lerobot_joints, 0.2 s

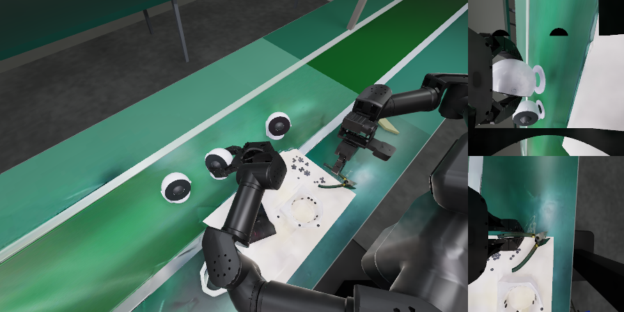R joints -50 -70 69 -124 13 -39 91, 239 -217 45, -17 0 -99, -5 100 1, 13. L joints -60 31 -73 -97 -83 -11 -89, 589 145 92, 76 32 -57, -33 94 9, 92. Camera 232 367 807, 39 -35 -85, -67 -75 0
{"right_j1.pos": -50.3, "right_j2.pos": -70.1, "right_j3.pos": 68.9, "right_j4.pos": -123.8, "right_j5.pos": 13.4, "right_j6.pos": -38.7, "right_j7.pos": 90.9, "right_grip.pos": 12, "left_j1.pos": -60.3, "left_j2.pos": 31.5, "left_j3.pos": -73.0, "left_j4.pos": -97.3, "left_j5.pos": -83.1, "left_j6.pos": -10.7, "left_j7.pos": -88.9, "left_grip.pos": 85}

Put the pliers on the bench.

{"right_j1.pos": -52.0, "right_j2.pos": -69.7, "right_j3.pos": 72.0, "right_j4.pos": -122.6, "right_j5.pos": 15.5, "right_j6.pos": -38.7, "right_j7.pos": 89.0, "right_grip.pos": 0, "left_j1.pos": -60.3, "left_j2.pos": 31.5, "left_j3.pos": -73.0, "left_j4.pos": -97.3, "left_j5.pos": -83.1, "left_j6.pos": -10.7, "left_j7.pos": -88.9, "left_grip.pos": 47}
